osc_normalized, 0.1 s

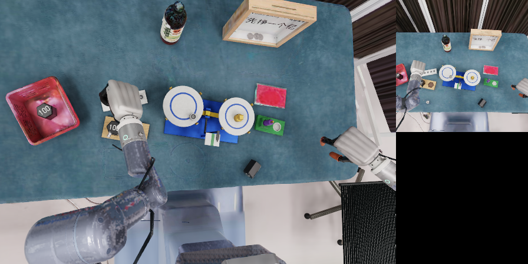R 325 -375 152, -18 19 -97, 72 69 0, 34, tips -14 95 124, -27 129 139, -29 76 89, -43 78 74, -58 79 61. L 457 274 119, -9 16 -98, 99 -10 -11, 40, tips 7 91 125, 26 125 144, 23 80 76, 40 82 68, 57 81 60. Camera 350 246 894, 5 -25 -97, -3 -97 25

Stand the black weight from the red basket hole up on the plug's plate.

[0.000, 0.000, 0.000, 0.000, 0.000, 0.000, 0.24, 0.000, 0.000, 0.000, 0.000, 0.000, 0.000, 0.000, 0.000, 0.000, 0.000, 0.000, 0.000, 0.000, 0.000, 0.000, 0.004, 0.092, -0.014, 0.034, -0.008, 0.083, 0.06, 0.000, 0.000, 0.000, 0.000, 0.000, 0.000, 0.000, 0.000, 0.000, 0.000, 0.000, 0.000, 0.000, 0.000, 0.000]
